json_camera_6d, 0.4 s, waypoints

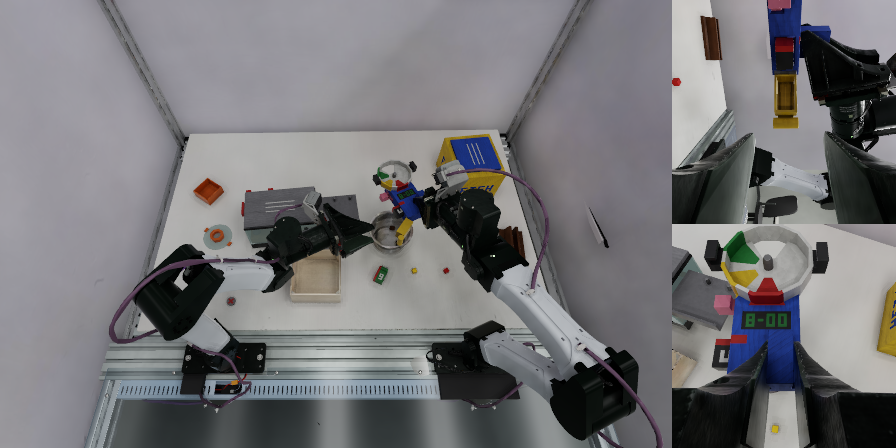R 197 -60 859, -40 -63 66, 91 -37 20, 16. L 71 18 851, 90 -39 20, -3 -52 -86, 54. Camera 966, -2 -51 -86
{"right": {"position": [0.197, -0.060, 0.859], "rotation": [-0.121, -0.682, -0.722, 0.907, -0.371, 0.199], "gripper": 0.016}, "left": {"position": [0.071, 0.018, 0.851], "rotation": [-0.440, -0.761, 0.476, -0.033, -0.517, -0.856], "gripper": 0.054}}

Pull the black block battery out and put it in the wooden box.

{"right": {"position": [0.199, -0.059, 0.860], "rotation": [-0.114, -0.688, -0.717, 0.903, -0.372, 0.213], "gripper": 0.000}, "left": {"position": [0.091, -0.001, 0.866], "rotation": [-0.427, -0.771, 0.473, -0.015, -0.517, -0.856], "gripper": 0.053}}
